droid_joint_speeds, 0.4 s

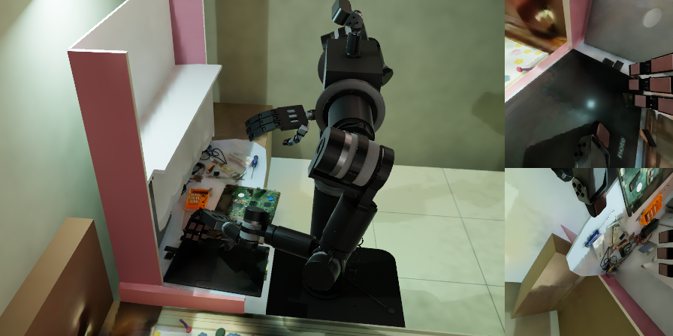R joints 68 -47 -121 -106 -136 31 130, 274 -423 177, 31 67 -67, 94 -34 9, 117, tips -36 86 166, 67 209 226, 63 236 201, 63 256 169. L joints 72 82 112 74 105 35 99, 463 204 42, -18 -51 -84, -98 10 15, 88, tips -29 -95 162, 10 -184 188, -4 -213 169, -4 -230 138. Camera 117 1550 1361, 12 -82 -56, -99 -14 0

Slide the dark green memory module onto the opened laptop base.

[0.00, 0.00, 0.00, 0.00, 0.00, 0.00, 0.00, 0.00, 0.000, 0.000, 0.000, 0.000, 0.000, 0.000, 0.000, 0.000, 0.000, 0.000, 0.000, 0.000, -0.14, -0.08, 0.05, -0.10, -0.24, 0.15, 0.14, 0.28, 0.000, 0.000, 0.000, 0.000, 0.000, 0.000, 0.000, 0.000, 0.000, 0.000, 0.000, 0.000]
